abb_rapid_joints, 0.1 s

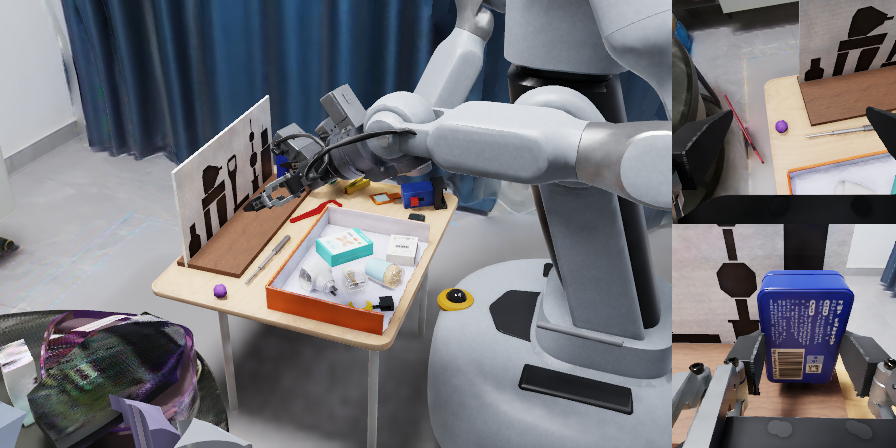R joints -28 66 -73 53 69 46 41, 564 -180 73, 96 2 -26, 2 -100 0, 52. L joints 90 -69 -24 -116 -14 27 -5, 420 223 213, 81 -11 -57, -16 -99 -3, 98. Camera -54 1102 756, 32 -80 -51, -93 -36 -1
T_ROB_R: MoveAbsJ [-28.4,65.7,-72.9,52.5,68.7,45.5,41.0], vmax, fine, tool0;
T_ROB_R: g_MoveTo 51.8;
T_ROB_L: MoveAbsJ [90.2,-69.0,-24.2,-115.8,-13.7,27.2,-4.5], vmax, fine, tool0;
T_ROB_L: g_MoveTo 98.4;

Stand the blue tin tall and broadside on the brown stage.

T_ROB_R: MoveAbsJ [-28.4,65.5,-72.8,52.6,68.5,45.3,41.1], vmax, fine, tool0;
T_ROB_R: g_MoveTo 41.8;
